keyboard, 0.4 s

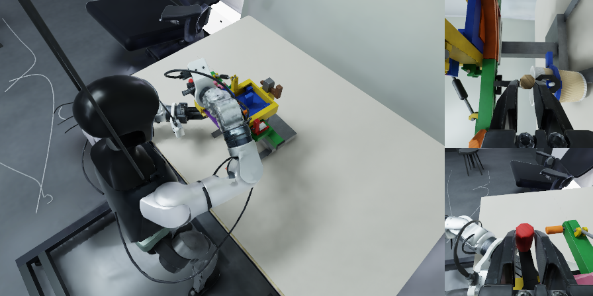R -85 576 568, -45 40 80, 87 0 49, 17. L -52 711 567, 100 -1 -3, 1 100 -1, 15. Camera 824, 0 85 52, 100 0 0

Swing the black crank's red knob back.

R> a1 z13 L> x5
